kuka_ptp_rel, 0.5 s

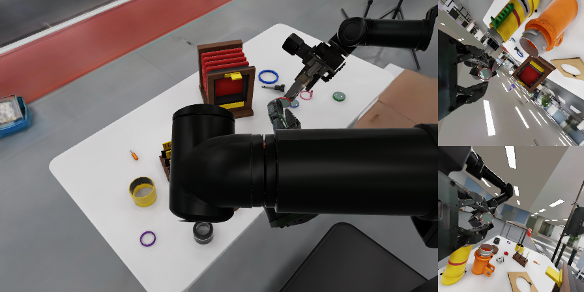R joints -39 -40 47 -79 -85 55 54, 389 -18 230, -10 99 -1, 34 3 -94, 40. L joints 91 139 34 -122 -159 0 -68, 384 -2 227, 71 -70 -1, 49 49 73, 46. Camera 73 535 789, 45 -44 -77, -70 -71 0

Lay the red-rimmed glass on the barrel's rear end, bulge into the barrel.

R: PTP_REL {A1 0.76, A2 -3.28, A3 -1.00, A4 -6.67, A5 -0.71, A6 -0.21, A7 -7.23}
R: GRIP(0.0)
L: PTP_REL {A1 -0.72, A2 -2.98, A3 -3.24, A4 -2.50, A5 -3.34, A6 -0.16, A7 -1.06}
L: GRIP(50.1)
